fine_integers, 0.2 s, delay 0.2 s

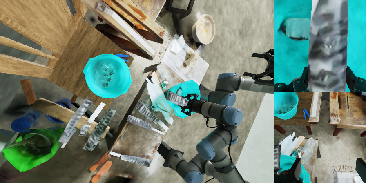R 380 -366 439, 49 -1 -87, 1 -100 2, 88. L 337 -132 144, 0 1 -100, -6 100 0, 59. Camera 927 -9 722, -42 -7 -91, -80 -44 40
37956,-36610,43868,30263,284,7930,8758,33658,-13231,14377,-1011,31358,78,5921

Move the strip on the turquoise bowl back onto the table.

37955,-36609,43869,30263,284,7931,8760,33982,-11944,18939,-1067,31375,123,1827
